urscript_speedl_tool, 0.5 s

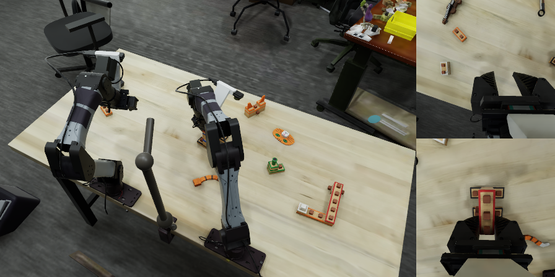R 9 986 830, 17 96 22, 78 1 -62, 31. L -313 849 844, 7 86 50, 99 0 -14, 51. Camera 1064, 0 78 63, 100 0 0

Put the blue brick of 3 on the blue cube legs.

speedl(in_tool([-0.005, 0.001, 0.018, -0.02, -0.01, -0.01]), a=5) # right
rq_move(255) # right
speedl(in_tool([0.000, 0.000, 0.000, 0.00, 0.00, 0.00]), a=5) # left
rq_move(116) # left
